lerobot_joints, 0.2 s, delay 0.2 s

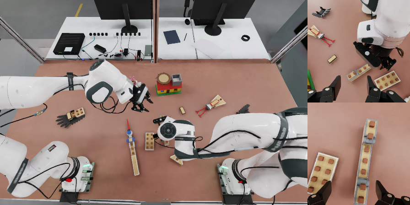R joints 42 8 25 -137 -25 148 70, 215 -53 124, 19 3 -98, 30 -95 3, 82. L joints 55 31 -110 -131 3 142 62, 315 36 361, -14 -57 -81, -91 40 -12, 51. Camera 1 -1 1046, 44 1 -90, 1 -100 -1
{"right_j1.pos": 42.1, "right_j2.pos": 8.4, "right_j3.pos": 25.2, "right_j4.pos": -136.9, "right_j5.pos": -24.9, "right_j6.pos": 147.5, "right_j7.pos": 69.9, "right_grip.pos": 93, "left_j1.pos": 55.4, "left_j2.pos": 30.7, "left_j3.pos": -110.3, "left_j4.pos": -130.7, "left_j5.pos": 2.6, "left_j6.pos": 142.3, "left_j7.pos": 62.4, "left_grip.pos": 57}

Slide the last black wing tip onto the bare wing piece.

{"right_j1.pos": 58.0, "right_j2.pos": 27.4, "right_j3.pos": 18.6, "right_j4.pos": -119.2, "right_j5.pos": -39.4, "right_j6.pos": 142.9, "right_j7.pos": 106.0, "right_grip.pos": 93, "left_j1.pos": 55.4, "left_j2.pos": 30.7, "left_j3.pos": -110.3, "left_j4.pos": -130.7, "left_j5.pos": 2.6, "left_j6.pos": 142.3, "left_j7.pos": 62.4, "left_grip.pos": 57}
